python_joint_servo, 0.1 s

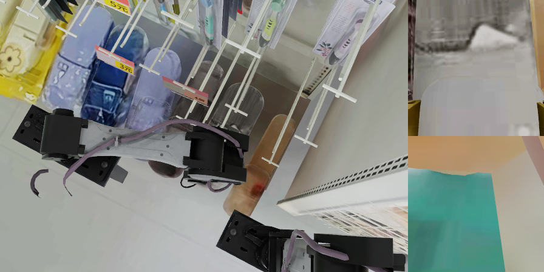R joints -65 91 94 -59 -47 -47, 267 -514 797, 83 -2 -56, -4 -100 -2, 94. L joints -68 190 81 33 -29 -62, 194 -25 107, 54 -1 -84, -4 -100 -2, 94. Camera -11 -84 1477, 16 8 -98, 46 -89 0
right.servo_j([-1.135, 1.593, 1.634, -1.035, -0.828, -0.819])
right.gripper.move(0.094)
left.servo_j([-1.182, 3.323, 1.420, 0.571, -0.507, -1.081])
left.gripper.move(0.094)

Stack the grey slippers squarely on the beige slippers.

left.servo_j([-1.183, 3.365, 1.472, 0.549, -0.509, -1.102])
